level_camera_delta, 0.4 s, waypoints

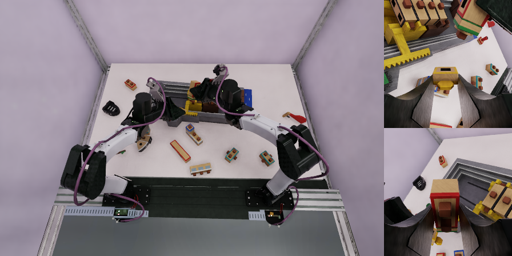R 3 698 572, -65 11 75, 68 52 51, 31. L -63 763 503, 74 31 60, 64 -62 -46, 31. Camera 935, -1 88 48, 100 2 0

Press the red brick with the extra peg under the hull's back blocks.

R503488502504501502469 L512499511541496503469
